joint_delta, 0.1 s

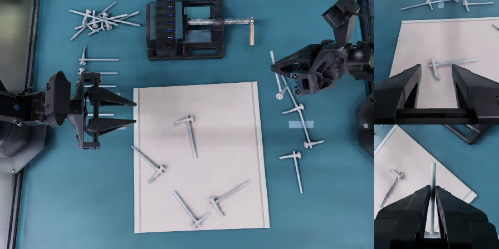R joints -17 -30 60 -5 8 42, 98 -162 161, 24 75 -62, 65 -60 -47, 3. L joints 3 -16 75 1 -44 2, 14 141 132, 4 -95 -29, -100 -3 -4, 29. Camera -159 4 784, 22 3 -97, 0 -100 -3

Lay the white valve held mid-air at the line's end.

R546539517514355403497 L486669475503229485501
